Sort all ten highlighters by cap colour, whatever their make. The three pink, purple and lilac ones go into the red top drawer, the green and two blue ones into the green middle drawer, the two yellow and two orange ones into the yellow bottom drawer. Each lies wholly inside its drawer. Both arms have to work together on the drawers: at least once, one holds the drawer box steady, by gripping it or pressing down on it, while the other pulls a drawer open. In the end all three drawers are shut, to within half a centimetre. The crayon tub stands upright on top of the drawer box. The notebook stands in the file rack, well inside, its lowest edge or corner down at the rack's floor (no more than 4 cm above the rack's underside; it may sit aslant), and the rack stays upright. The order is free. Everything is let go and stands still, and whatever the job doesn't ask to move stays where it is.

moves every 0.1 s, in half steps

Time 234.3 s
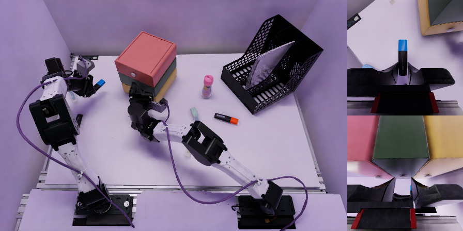C560 R457714413507499600498600502046 L405725416544566561581500442026

hold
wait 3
R499500507
R496500512
R497502510
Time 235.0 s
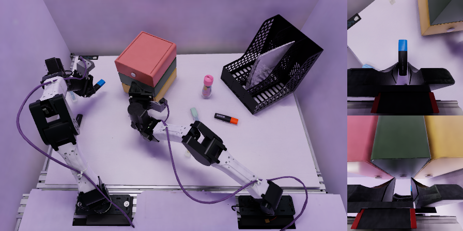C560 R457714414507498600497600502046 L405725416544566561581500442026

R499504507
R500508503
R500506500
R498506499
R498506499
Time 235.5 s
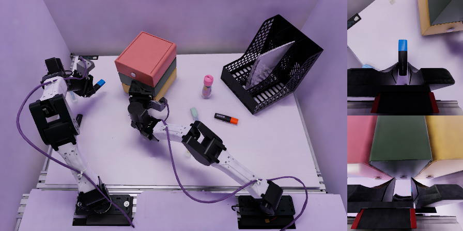C560 R457714414507498600497600503046 L405725416544566561581500442026

R500506500
R500506500
hold
hold
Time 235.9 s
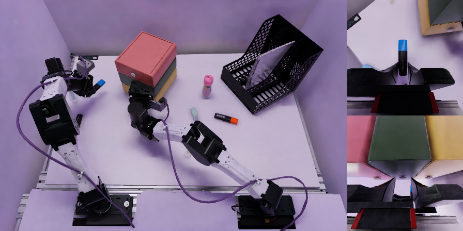C560 R456715414507498600498600502046 L405725416544566561581500442026

hold
hold
R500500500501500498460
R500502500501500498460
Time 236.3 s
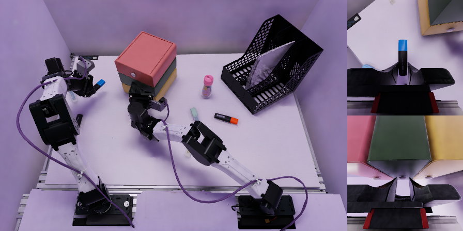C560 R456715414507498600499600502028 L405725416544566561581500442026

R500500500500500500466
R500502500500500500480
R500502500500500500480
R500502500500500500480
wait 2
R497496488503500502490
R494488478505500506490
R479488446504496508490
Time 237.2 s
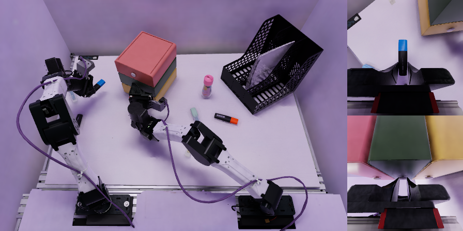C560 R456715414507498600499600503021 L405725416544566561581500442026

R467490419504492508490
R447492386502486507490
R429492359499482504490
R423494354499478502490
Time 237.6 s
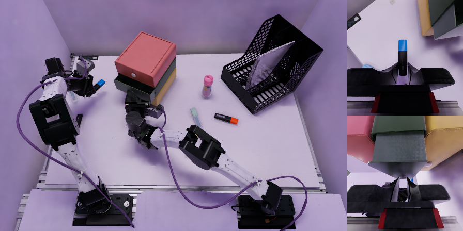C560 R451714402502496600496600505021 L405725416544566561581500442026

R425494359497476500490
R433498380497476498490
R440502398495476494490
R450504421496478492490
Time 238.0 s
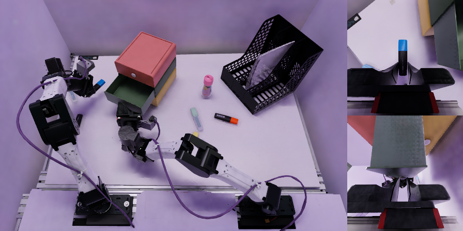C560 R444714388496495600494600504021 L405725416544566561581500442026

R456504433495480491490
R463504446495482491490
R467504454495482491490
R469504458495484491490
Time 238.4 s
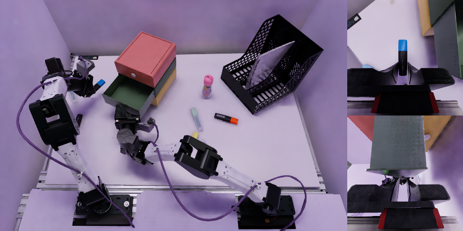C560 R442714386494495600494600504021 L405725416544566561581500442026

R471504460495484491490
R471504460495484491490
R471504460495484491490
R473502464496486492490
R478502473498488493490
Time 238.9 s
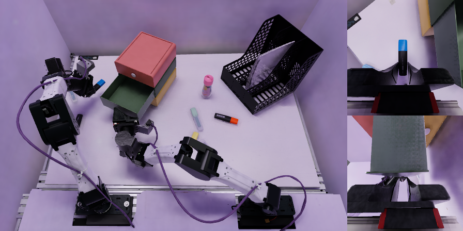C560 R440714382490497599495600503021 L405725416544566561581500442026

R484504488498492493490
R493504499499494494490
R498502506
R501502506
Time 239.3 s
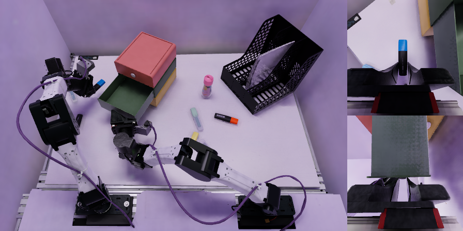C560 R438714380486498599497600502021 L405725416544566561581500442026

R502502507
R504504508
R507504508
R507504508
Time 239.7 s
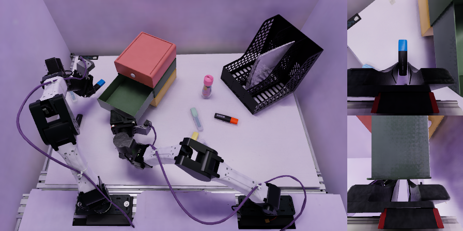C560 R437714380485498599497600502021 L405725416544566561581500442026

R507504508
R507504508
R507504508
R507504508
R505504504
R505504504
R504504501
R503502502
R504504501
R504502501500502500530 L504492488492496497490
R504502501500502500530 L507486478485492493490
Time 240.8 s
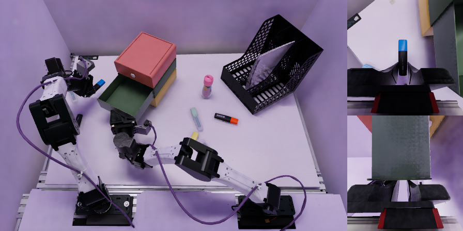C560 R437715380484498599500600502034 L405725415544566561582499442026

R504502501500504500528 L524444468484496488490
R505488504501506508500 L541398463485498483490
R505476496503508512500 L555348462495500481490
R507470488505510514500 L565312459503500477490
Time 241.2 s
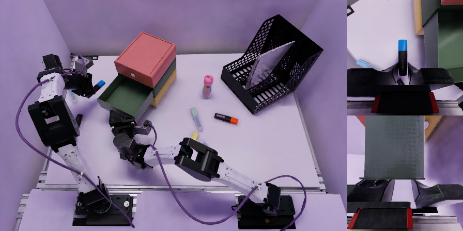C560 R437717380484500599504600501050 L408716410545569557583491445026

R508470473505508509500 L570334455507496488490
R511470460504506505500 L569372457507490498490
R512474449504500501500 L584424456500484510490
R513468444503496500500 L596468451491478518490
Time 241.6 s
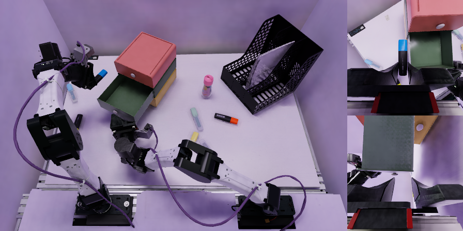C560 R439722375484501599511599501050 L419696404543566561584494447026

R516448447506490499500 L596510468488476521490
R517422452506488502500 L583528488493476522490
R544412450509486492500 L556558506498478519490
R564416443509484479500 L537580514500480513490
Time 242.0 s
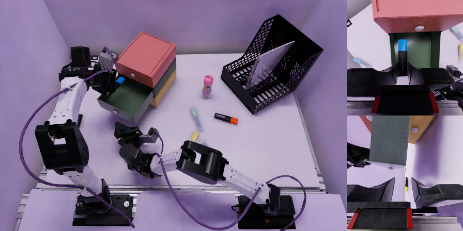C560 R445724369479504598525597501050 L436702399534574558587499450026

R597442443508482453500 L519582515504486508490
R613460448507480435500 L514568518508494503490
R620468466506480426500 L508544516507498501490
R621474480506480424500 L505534509503502500490
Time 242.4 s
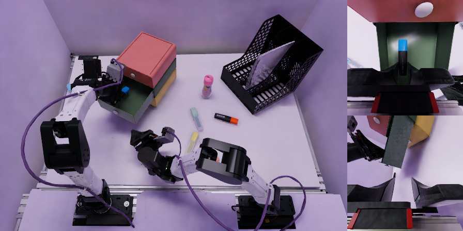C560 R464723361471513595557582507050 L438714397531576557588500452026

R620482499502476423500 L502520507
R624494513498474420500 L504514505
R626502529493472421500 L504512505
R626510534489466423500 L504510508
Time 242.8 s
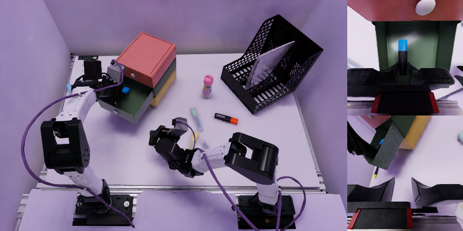C560 R483722363468527591583554514050 L438715397531576557588500452026

R623516537485460425500 L502510507
R622520539483456427500 L504510505
R623522544485456431500 L504510505
R620522547486458436500 L502510504
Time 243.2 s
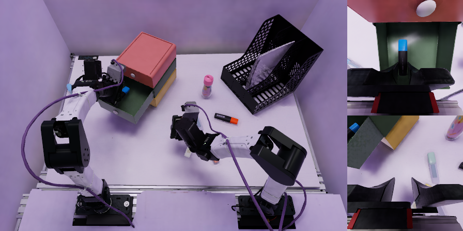C560 R504726372467546582594523525050 L438715398531575558588501452026

R609522546490464447500 L502510501
R597518545496470456500 L501506498
R567502544505478474500
R543484549514484488500
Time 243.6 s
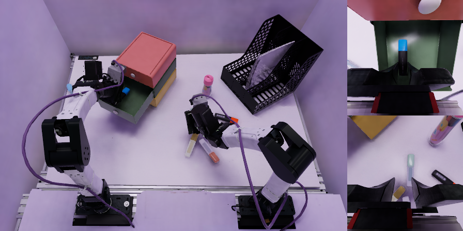C560 R520731379470559575594502535050 L438717398531576557588500452026

R527482541514494498500
R520488533510504503500
R509488525509508507500
R503486520508508509500
